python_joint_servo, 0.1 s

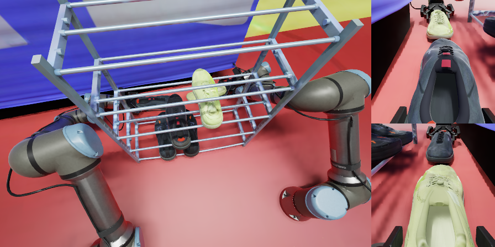R joints -84 -143 -87 -35 155 -82, 691 -268 25, -3 91 -41, 100 3 -1, 87. L joints -82 -140 -83 -67 27 113, 709 171 21, -5 -92 -40, -100 5 0, 86. Camera 110 68 928, 42 -10 -90, -23 -97 0
right.servo_j([-1.463, -2.487, -1.512, -0.604, 2.700, -1.435])
right.gripper.move(0.087)
left.servo_j([-1.435, -2.450, -1.442, -1.173, 0.468, 1.967])
left.gripper.move(0.086)

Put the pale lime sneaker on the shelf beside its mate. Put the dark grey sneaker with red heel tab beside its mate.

right.servo_j([-1.458, -2.489, -1.506, -0.610, 2.701, -1.442])
right.gripper.move(0.046)
left.servo_j([-1.440, -2.451, -1.445, -1.165, 0.467, 1.960])
left.gripper.move(0.046)
